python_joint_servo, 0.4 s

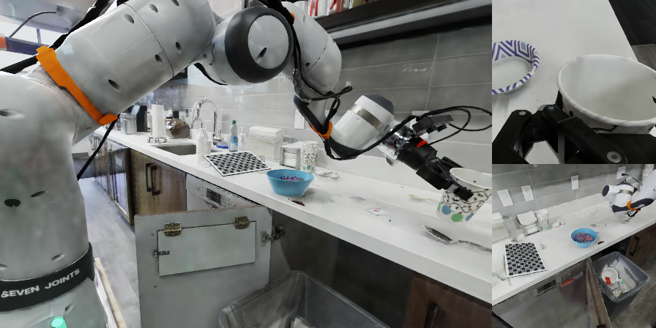R joints -14 53 4 -64 -69 110 -66, 737 -368 129, -5 -87 -48, -99 9 -6, 79. Camera 14 -430 290, 63 74 -21, 77 -64 3
arm.servo_j([-0.252, 0.922, 0.066, -1.113, -1.197, 1.912, -1.152])
arm.gripper.move(0.079)

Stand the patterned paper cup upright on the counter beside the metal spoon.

arm.servo_j([-0.241, 0.955, -0.019, -1.135, -1.289, 1.853, -1.101])
